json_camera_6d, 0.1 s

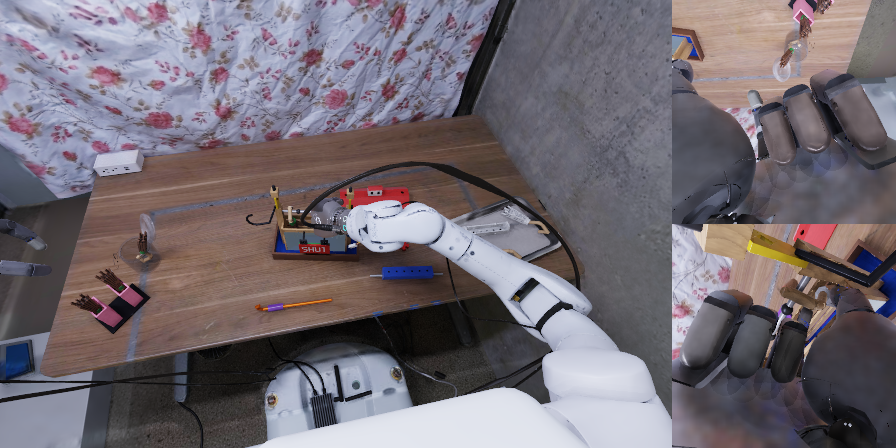R 5 -6 890, 29 -14 95, 91 33 -23, 25, tips -45 -138 236, -44 -173 239, -20 -140 138, -1 -141 133, 16 -150 128. L -457 59 510, 37 53 76, -66 -42 62, 59, tips -91 129 214, -93 203 219, -43 153 124, -25 150 119, -9 162 112. Camera 878, 0 -57 -83
{"right": {"position": [0.005, -0.006, 0.890], "rotation": [0.282, -0.932, -0.228, 0.913, 0.333, -0.234], "gripper": 0.025, "thumb": [-0.045, -0.138, 0.236], "index": [-0.044, -0.173, 0.239], "middle": [-0.020, -0.140, 0.138], "ring": [-0.001, -0.141, 0.133], "little": [0.016, -0.150, 0.128]}, "left": {"position": [-0.457, 0.059, 0.510], "rotation": [-0.654, 0.732, -0.192, -0.658, -0.423, 0.623], "gripper": 0.059, "thumb": [-0.091, 0.129, 0.214], "index": [-0.093, 0.203, 0.219], "middle": [-0.043, 0.153, 0.124], "ring": [-0.025, 0.150, 0.119], "little": [-0.009, 0.162, 0.112]}}

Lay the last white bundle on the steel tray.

{"right": {"position": [0.005, -0.006, 0.890], "rotation": [0.281, -0.932, -0.227, 0.914, 0.332, -0.233], "gripper": 0.000, "thumb": [-0.040, -0.147, 0.232], "index": [-0.041, -0.164, 0.235], "middle": [-0.020, -0.140, 0.138], "ring": [-0.001, -0.141, 0.133], "little": [0.016, -0.150, 0.128]}, "left": {"position": [-0.457, 0.059, 0.510], "rotation": [-0.654, 0.731, -0.194, -0.658, -0.423, 0.623], "gripper": 0.059, "thumb": [-0.091, 0.128, 0.214], "index": [-0.094, 0.204, 0.219], "middle": [-0.043, 0.153, 0.124], "ring": [-0.025, 0.150, 0.119], "little": [-0.009, 0.162, 0.112]}}
